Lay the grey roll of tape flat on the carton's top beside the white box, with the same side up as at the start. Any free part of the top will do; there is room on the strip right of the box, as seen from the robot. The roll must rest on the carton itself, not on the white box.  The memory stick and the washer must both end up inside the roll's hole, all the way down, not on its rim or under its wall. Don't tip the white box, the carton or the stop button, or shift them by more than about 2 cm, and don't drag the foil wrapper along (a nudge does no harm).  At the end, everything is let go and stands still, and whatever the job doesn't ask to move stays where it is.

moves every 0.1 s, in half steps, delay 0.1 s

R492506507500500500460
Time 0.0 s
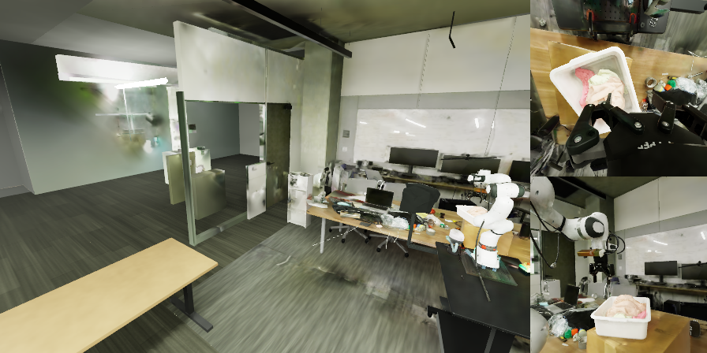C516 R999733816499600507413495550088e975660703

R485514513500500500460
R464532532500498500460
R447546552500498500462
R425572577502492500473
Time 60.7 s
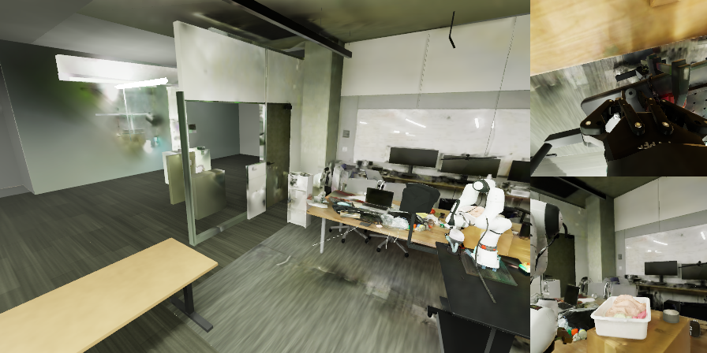C516 R965831786495600496565501424035e978664750

R500486498
R500490494
R499492490
R499494490
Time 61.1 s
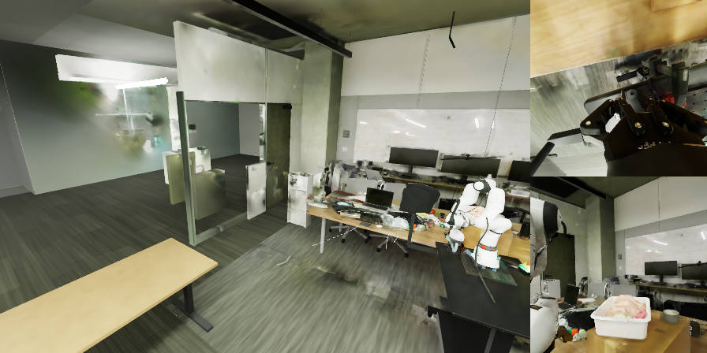C516 R965830787495600497565501424035e978664749

R499494490
R501494492
R502494494
R502496494
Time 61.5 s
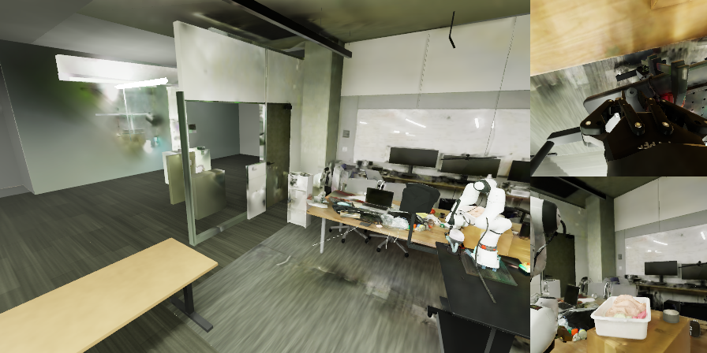C516 R965830786494600496565500424035e978663747

R502498496
hold
hold
hold
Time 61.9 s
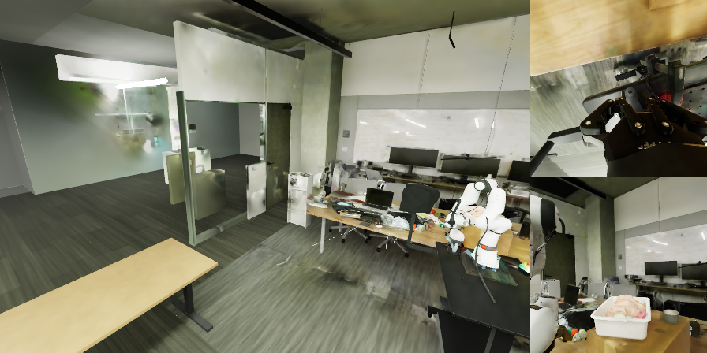C516 R965829786495600496564500423035e978663746

hold
hold
hold
hold
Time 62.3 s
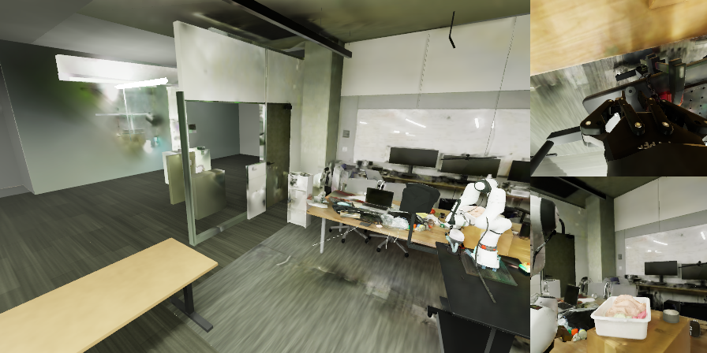C516 R965829786495600496564500424035e978663746

hold
R500508502
R498512504
R496516506
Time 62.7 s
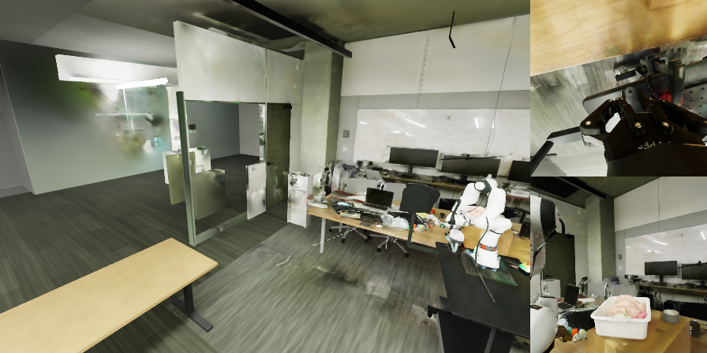C516 R965829786495600496565500424035e978663747

R496522506
R495524508
R495524512
R493524514
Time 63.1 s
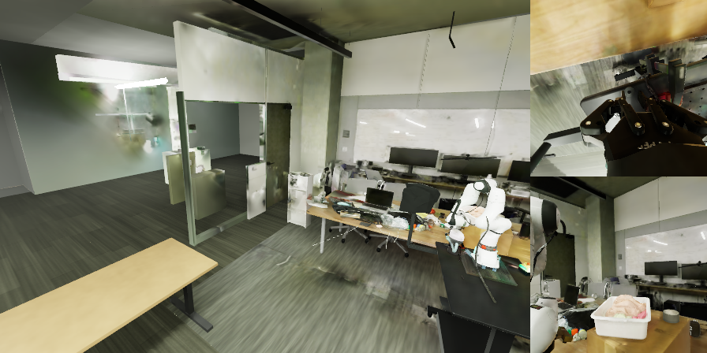C516 R966831785496600495565499424035e978663748

R493520514
R493516514
R493512514
R500500500500500500500
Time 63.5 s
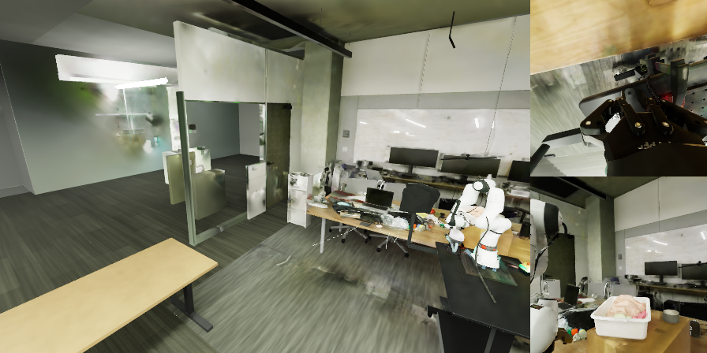C516 R966832785495600494565499424035e978664750

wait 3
R500500500500500500465
R500500500500500500465
R500502500500500500467
R502502498500500500477
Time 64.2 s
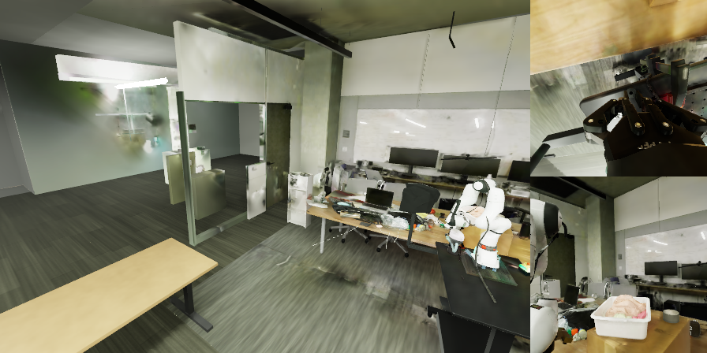C516 R965831785495600495565499424024e978664750

R502502498500500500477
R502502498500500500477
hold
hold
hold
hold
R502510498
R502510498
R502510498
R502510498
R502508498
R502508498
R500500500
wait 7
R498488504
R497478508
R495456516
R494432526
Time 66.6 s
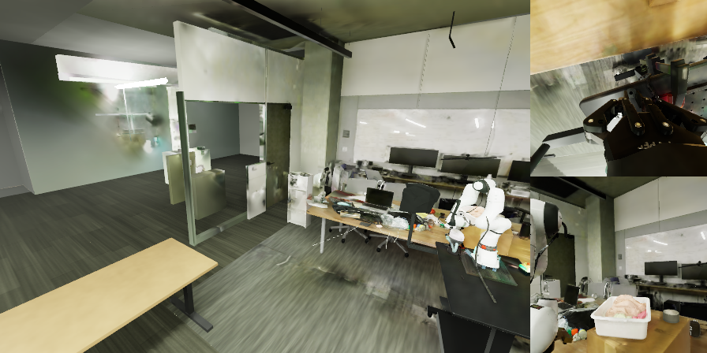C516 R966831785495600494565498424024e978663747

R495410538
R497394548
R504384556
R512378559
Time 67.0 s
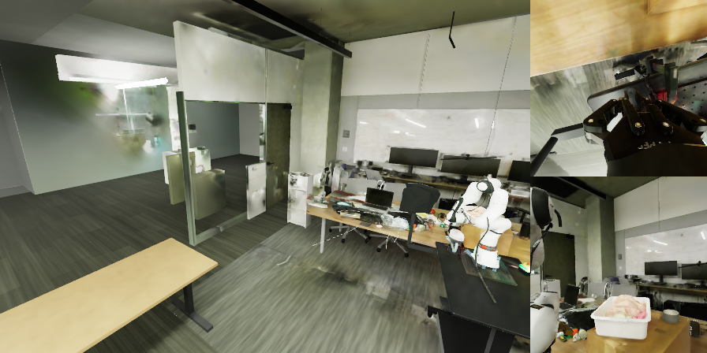C516 R965821789495600493565498424024e977660734

R522370563
R530364566
R541354573504504498490
R547348577504506498490
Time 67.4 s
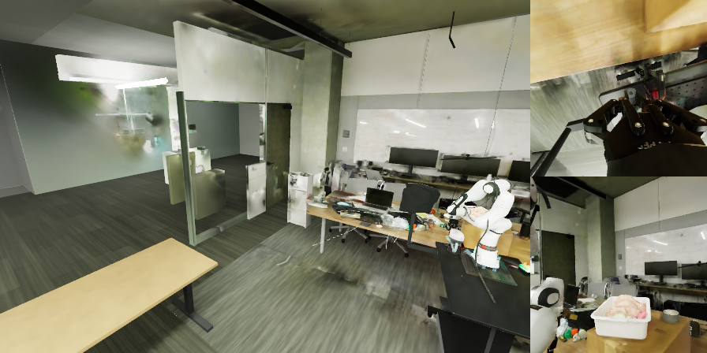C516 R969805798495600494565499424024e976658718

R557342580502510498490
R565338582502514498490
R574338583502520498490
R580338583500526498490
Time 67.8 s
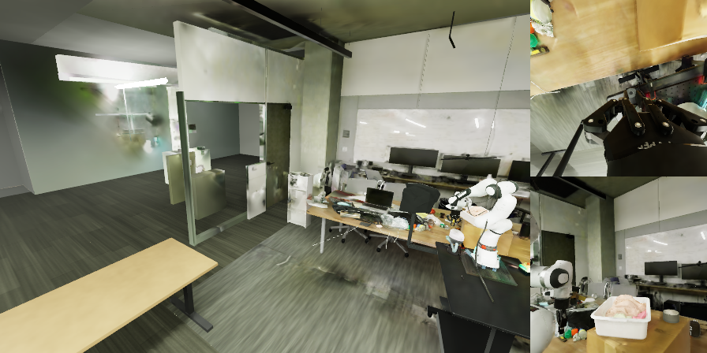C516 R979784809496600497560500420024e975659709

R585342581500530498490
R591346578498534498490
R599354576498538498490
R607360573498542498490
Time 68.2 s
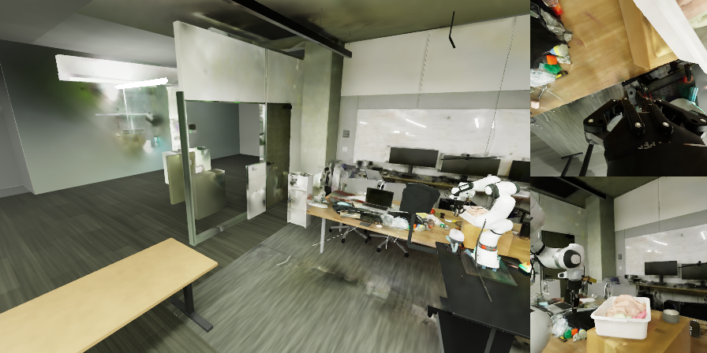C516 R993763820497600499546500411024e975659709

R617372571498544500490
R627380566498546500490
R638394561496546500490
R646402555496548500490e557494576
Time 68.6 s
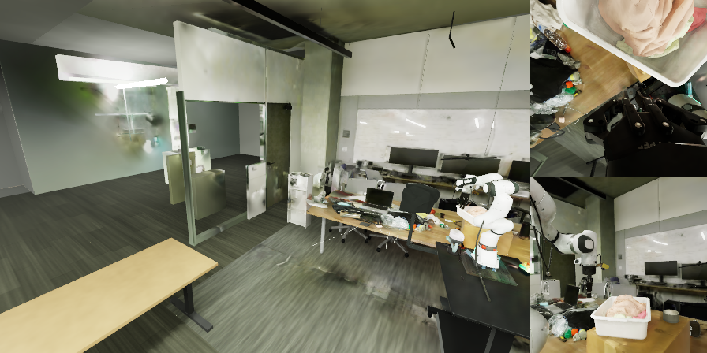C516 R999747827497600501524501403024e977658715

R653414548496548500490
R657424544496548500490
R663438537496546500490
R667446533496546500490
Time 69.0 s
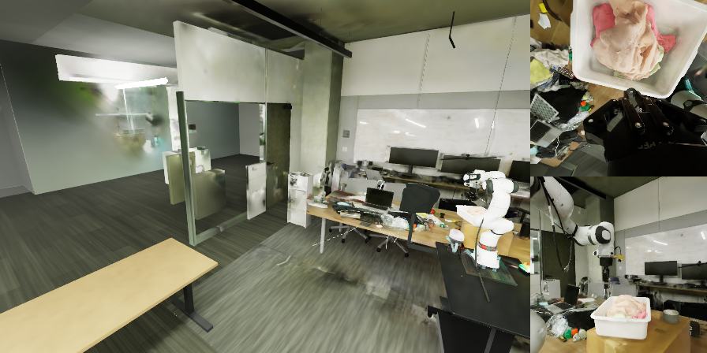C516 R999738832498600502499502400024e985658724

R670458527496544500490
R672466523496542500490
R672480521496538500490
R672488519496534500490
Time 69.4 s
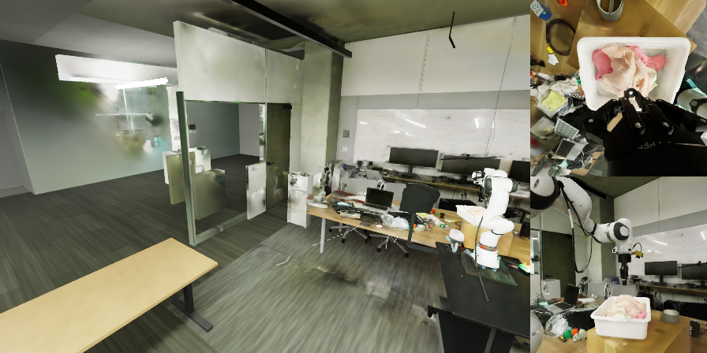C516 R999735832499600502477502403024e995660734

R672502519496530500490
R672512519496526498490
R668526521496520498490
R666538523496514500490
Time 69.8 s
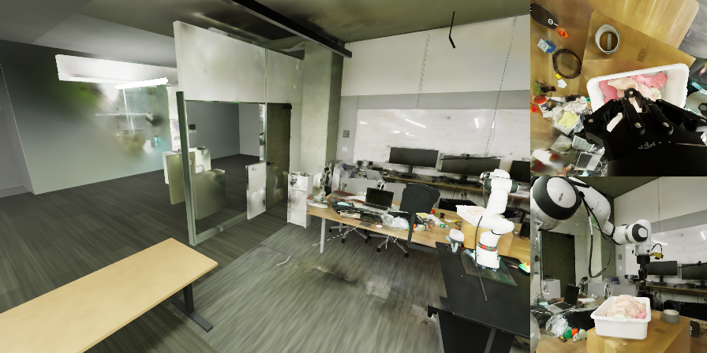C516 R999740831500600501463501407024e999665744

R658554528498508500490
R652568530
R633586535
R617598540
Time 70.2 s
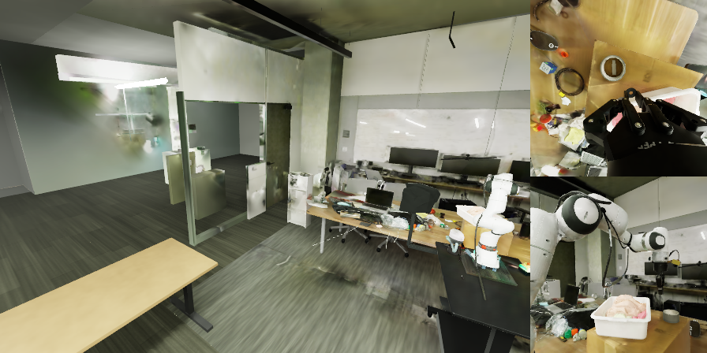C516 R999753830499600498458498410024e999674753

R583598545504494500490
R553592545506494498490
R529564542508494497490
R512536537508494497490
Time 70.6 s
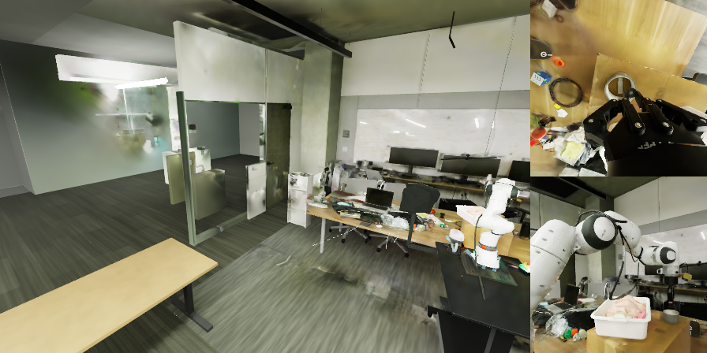C516 R999771831499600496458496409024e999682759

R504504534510496499490
R500486532510496499490
R500478530510496499490
R500476530510496499490
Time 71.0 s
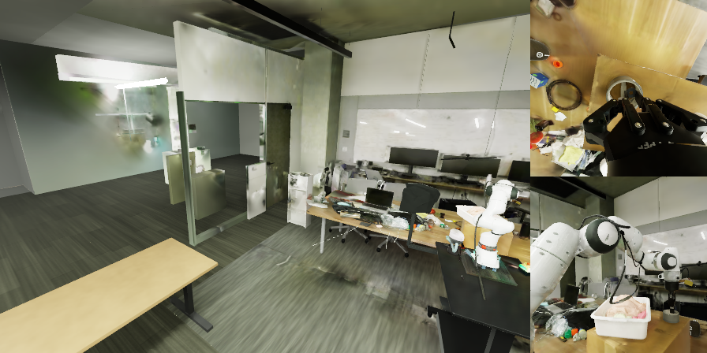C516 R999775832500600496458496409024e999685761

R498476528510496499490
R498476528508496499490
R498478524506496500490
R497484516
R497492510
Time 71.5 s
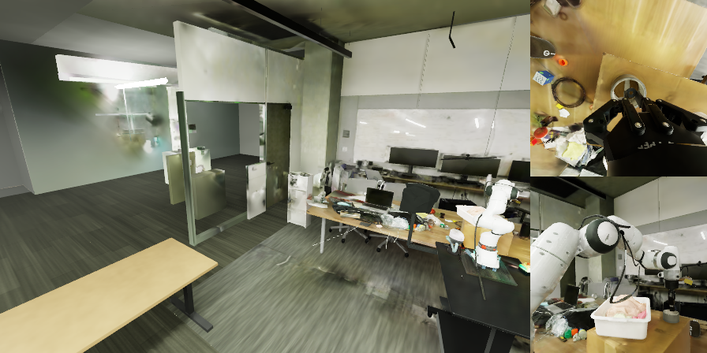C516 R999772835500600500459500409024e999685761

R496498502
hold
R498502496
R498502496
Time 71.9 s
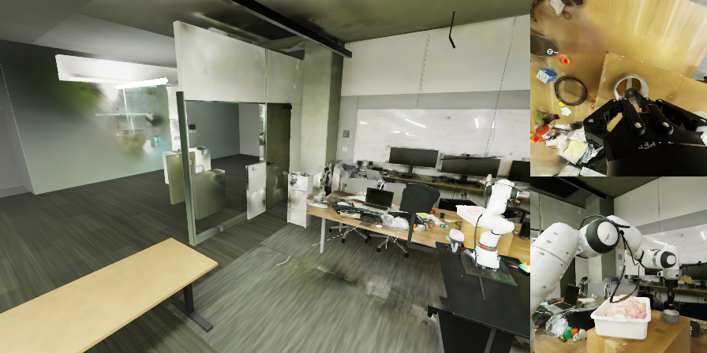C516 R999772836500600500460500408024e999685761

R498502496
R498502496
R498502496
R498502496
R500500496
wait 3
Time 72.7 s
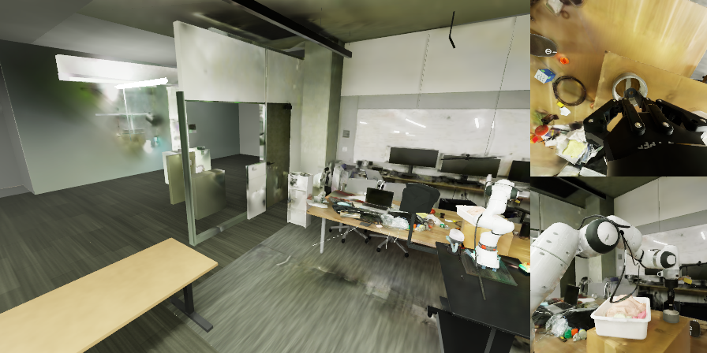C516 R999772836500600499460499408024e999685761

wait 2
R500516502
R500532502
R502546502
R502554502
R504554504
R507552508
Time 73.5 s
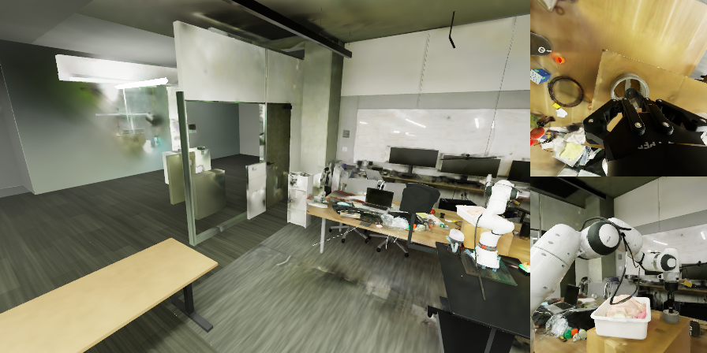C516 R999778835498600498460497409024e999687762

R507546510506500496490
R507542510506500496490
R507530510506500496490
R505520508506500496490
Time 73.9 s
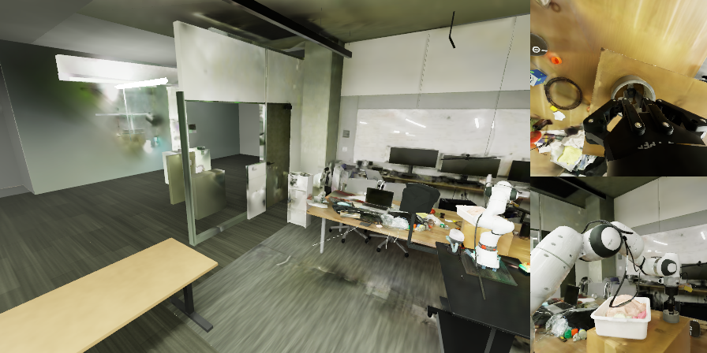C516 R999783835498600498460497409024e999688763

R505512508506500496490
R502508506504500496490
R502506506
R502506506
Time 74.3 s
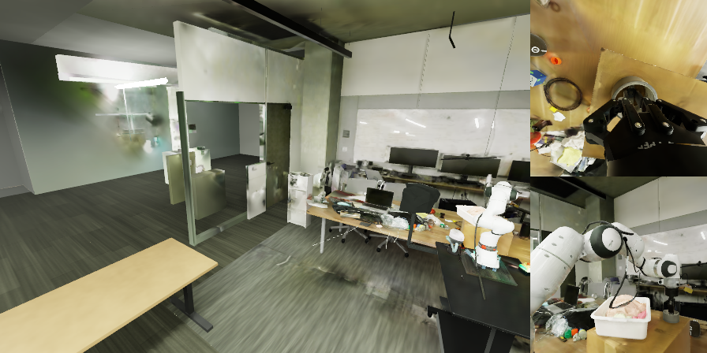C516 R999784836499600498460498409024e999689763

R500506504
R498504502
hold
hold
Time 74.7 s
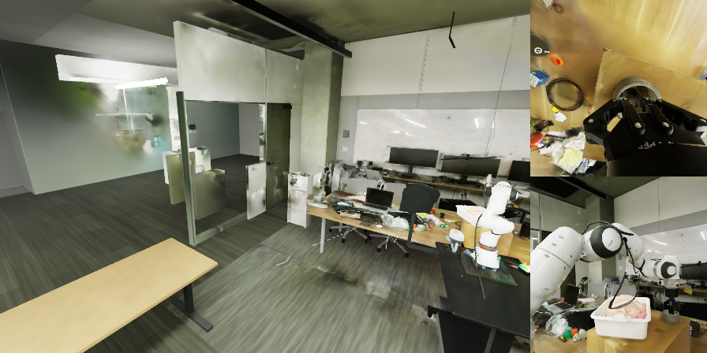C516 R999785837500600499460499408024e999689763

R498496498
R498494498
R498496498
R498496498
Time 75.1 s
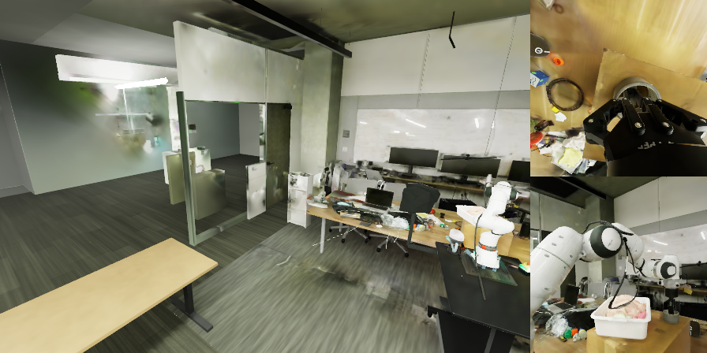C516 R999785837500600499460499408024e999688763

hold
hold
hold
hold
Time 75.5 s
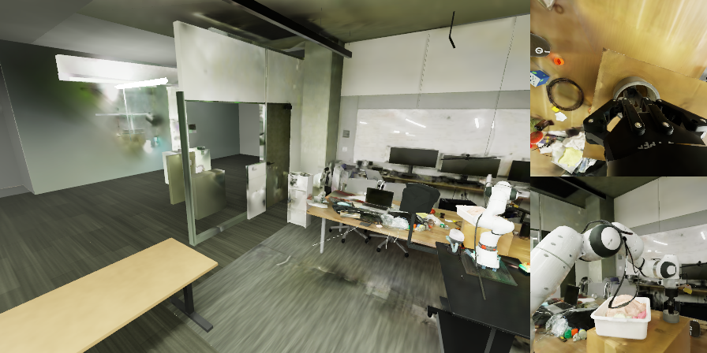C516 R999785836500600499460499409024e999688763

R500502500500500500514
R500500500500500500507
R500500500500500500507
hold
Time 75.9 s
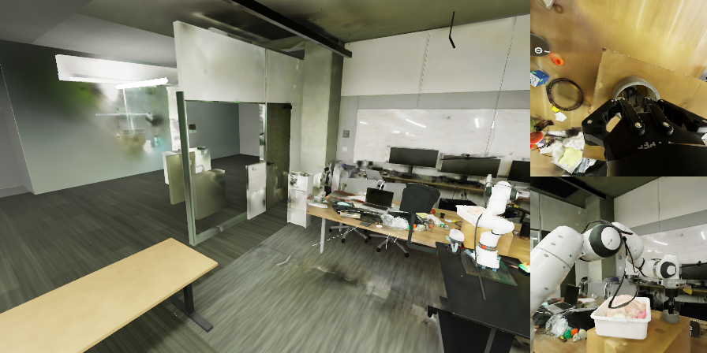C516 R999785836500600499460499409030e999688763

R500490502
R500482502
R500460500
R500444500
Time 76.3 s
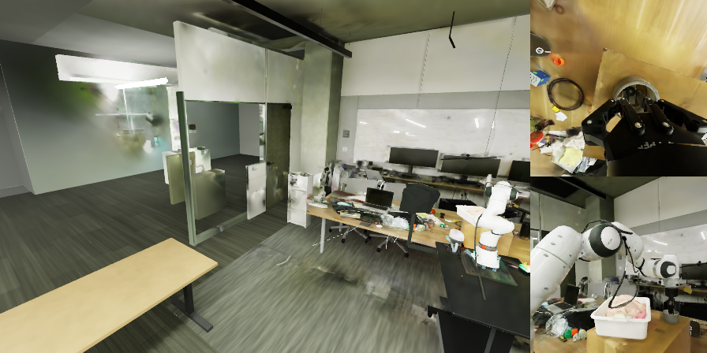C516 R999783837501600500460500408030e999687763

R494424498
R488410495
R472402494
R457398491
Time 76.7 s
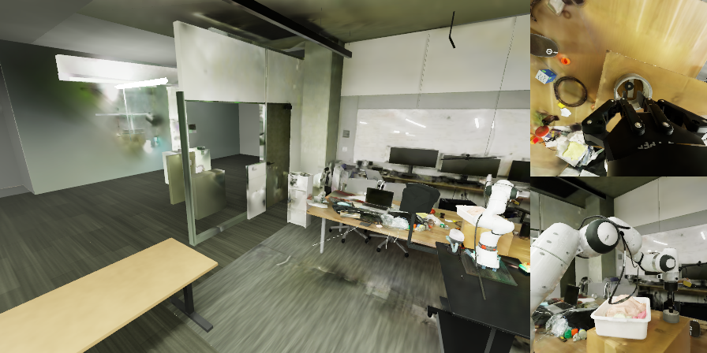C516 R999774837501600501460502408030e999684761

R451406491
R449416489
R461438487494502502500
R473456486494504502500
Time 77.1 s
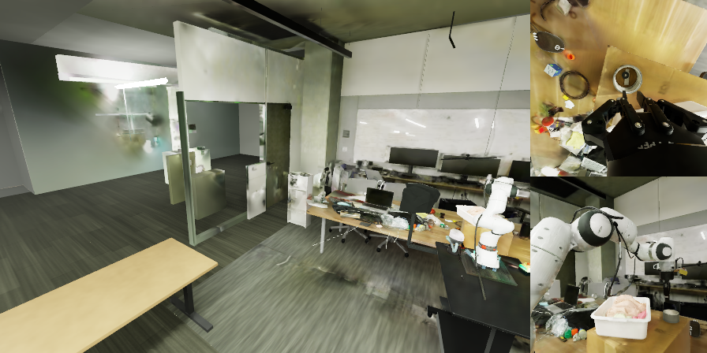C516 R999758837501600502461503408030e999679758

R485478485494504502500
R491492487494504502500
R493500488494504502500
R495502488494504502500
